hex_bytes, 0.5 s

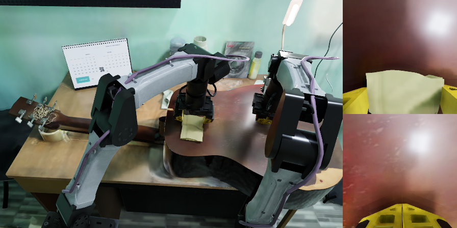R 303 574 534, 4 99 15, 96 0 -28, 0. L 75 570 533, 1 99 12, 99 0 -11, 65. Camera 726, 1 72 70, 100 -1 0

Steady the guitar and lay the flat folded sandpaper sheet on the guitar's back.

800800800800800800FFF8018088008077FA7FF599
